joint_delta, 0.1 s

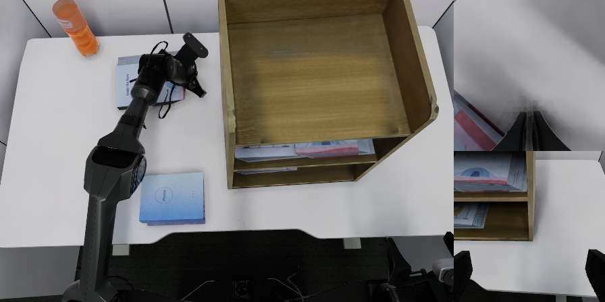R joints 2 0 -30 2 65 -2, 101 -300 259, 86 7 -50, 6 -100 -2, 99. L joints -14 151 -133 -11 47 41, 593 127 18, 40 -25 -88, -73 -66 -14, 4. Camera 46 31 957, 32 1 -95, -3 -100 -2

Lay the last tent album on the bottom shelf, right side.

L542470566471466558499
